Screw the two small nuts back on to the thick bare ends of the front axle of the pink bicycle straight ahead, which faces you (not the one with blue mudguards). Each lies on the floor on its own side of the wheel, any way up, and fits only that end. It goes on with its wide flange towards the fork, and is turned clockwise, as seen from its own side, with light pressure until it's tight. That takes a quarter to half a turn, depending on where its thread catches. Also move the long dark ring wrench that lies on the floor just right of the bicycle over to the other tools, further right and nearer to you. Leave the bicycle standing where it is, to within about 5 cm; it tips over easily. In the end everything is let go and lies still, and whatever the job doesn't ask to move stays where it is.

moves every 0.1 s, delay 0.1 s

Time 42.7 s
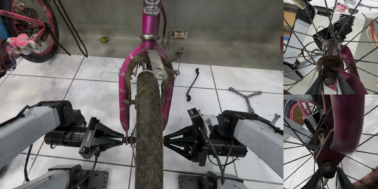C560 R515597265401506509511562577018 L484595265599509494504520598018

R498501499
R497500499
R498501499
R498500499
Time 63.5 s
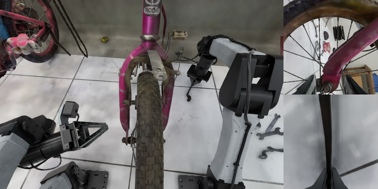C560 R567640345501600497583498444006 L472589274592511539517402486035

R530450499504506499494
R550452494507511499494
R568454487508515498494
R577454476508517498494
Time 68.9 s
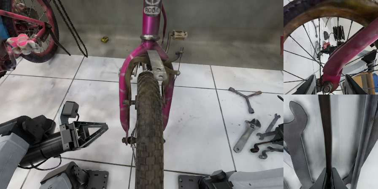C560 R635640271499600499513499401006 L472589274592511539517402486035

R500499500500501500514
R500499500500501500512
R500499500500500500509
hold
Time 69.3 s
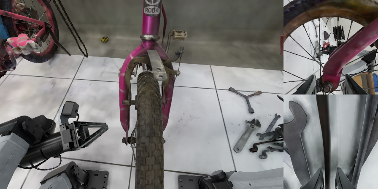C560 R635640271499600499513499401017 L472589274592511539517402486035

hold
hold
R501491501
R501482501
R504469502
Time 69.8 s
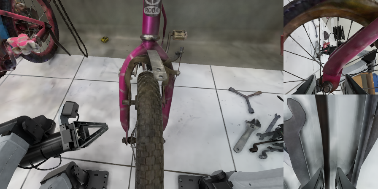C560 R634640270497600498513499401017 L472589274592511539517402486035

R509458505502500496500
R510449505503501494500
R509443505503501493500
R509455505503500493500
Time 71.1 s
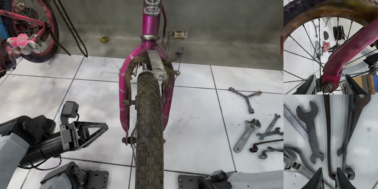C560 R636621271499600499513500401017 L472589274592511539517402486035

hold
hold
hold
hold
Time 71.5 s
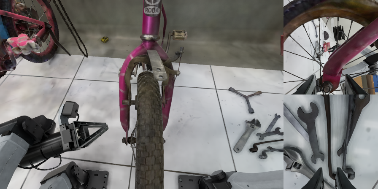C560 R636621271500600500513500401017 L472589274592511539517402486035

hold
hold
hold
hold
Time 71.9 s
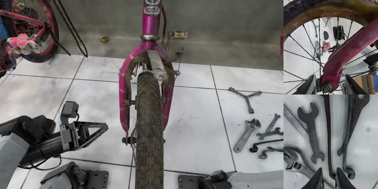C560 R636621271500600500512500401017 L472589274592511539517402486035

hold
hold
hold
hold
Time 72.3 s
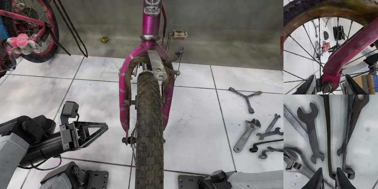C560 R636621271500600499512499401017 L472589274592511539517402486035

hold
hold
hold
hold
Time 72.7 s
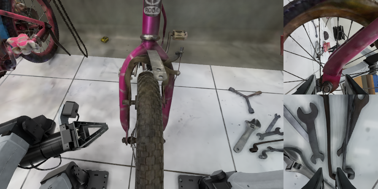C560 R636621271500600499512499401017 L472589274592511539517402486035

done
